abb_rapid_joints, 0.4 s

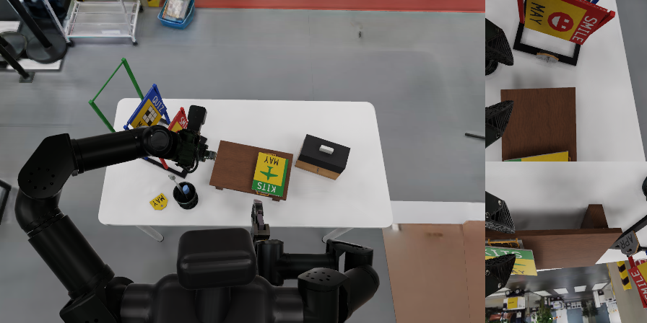R joints -29 -43 87 -141 -17 89 -57, 347 -111 119, 90 9 -42, 43 -11 90, 28. L joints -128 34 -126 -109 164 24 52, 475 83 283, 33 -7 -94, -19 -98 0, 47. Camera 35 -48 1315, 37 -1 -93, 2 -100 2
T_ROB_R: MoveAbsJ [-28.7,-42.5,86.8,-140.9,-17.2,89.3,-56.8], vmax, fine, tool0;
T_ROB_R: g_MoveTo 27.9;
T_ROB_L: MoveAbsJ [-127.5,34.4,-125.5,-108.7,164.1,24.4,52.1], vmax, fine, tool0;
T_ROB_L: g_MoveTo 46.7;

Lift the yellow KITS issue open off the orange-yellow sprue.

T_ROB_R: MoveAbsJ [-30.0,-42.4,86.4,-140.6,-20.1,89.4,-58.9], vmax, fine, tool0;
T_ROB_R: g_MoveTo 27.3;
T_ROB_L: g_MoveTo 47.2;
